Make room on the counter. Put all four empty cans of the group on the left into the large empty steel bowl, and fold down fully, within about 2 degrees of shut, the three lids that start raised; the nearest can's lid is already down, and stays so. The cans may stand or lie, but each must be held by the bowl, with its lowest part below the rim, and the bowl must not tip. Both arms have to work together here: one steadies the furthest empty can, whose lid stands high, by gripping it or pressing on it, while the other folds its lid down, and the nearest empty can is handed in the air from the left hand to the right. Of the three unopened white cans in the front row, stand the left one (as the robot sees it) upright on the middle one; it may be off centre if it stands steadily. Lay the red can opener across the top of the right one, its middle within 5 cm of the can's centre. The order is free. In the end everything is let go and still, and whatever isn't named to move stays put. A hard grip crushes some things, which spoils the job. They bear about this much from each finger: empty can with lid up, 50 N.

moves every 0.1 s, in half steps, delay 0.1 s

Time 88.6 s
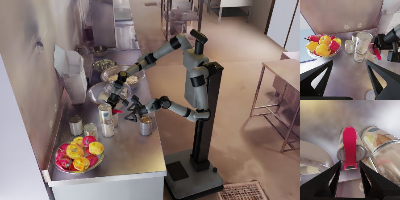C535 R429787639469595497479490403049e501723710 L462760587408537512513500599089e585768597

R524432534
R544438556
R558440578e513474612
R560440588e523464614
R564446582
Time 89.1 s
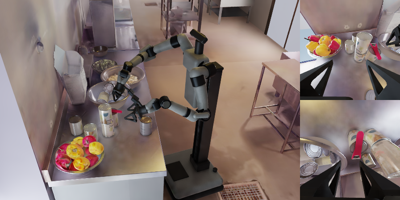C535 R441771648468595496481489402049e502716728 L462760587408537512513500599089e585768597

R562452580
R544458560
R526464544
R512484524
R506492510
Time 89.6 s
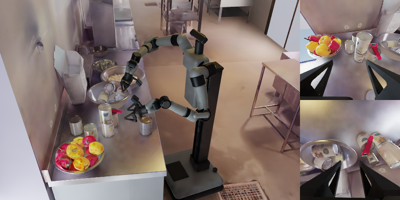C535 R453762662469595497480490403049e508707746 L462760587408537512513500599089e585768597

R502496500
R500496500
R500496500
R500496500
hold
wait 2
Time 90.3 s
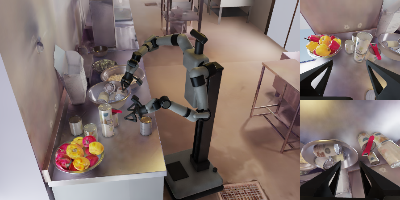C535 R453761663468595498479491403049e509706747 L462760587408537512513500599089e585768597

hold
hold
hold
hold
hold
